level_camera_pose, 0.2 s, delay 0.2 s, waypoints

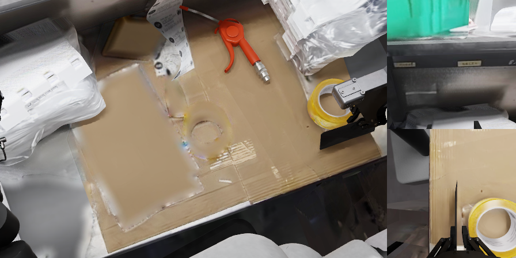R 349 966 332, -26 93 -25, -34 15 93, 10. L -404 790 318, -34 27 90, 94 2 35, 70. Camera 1052, 0 95 31, 100 0 0
R587742333474593475466515593010 L399698330466527590594502535070

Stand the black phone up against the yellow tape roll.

R586742336473593475466515593000
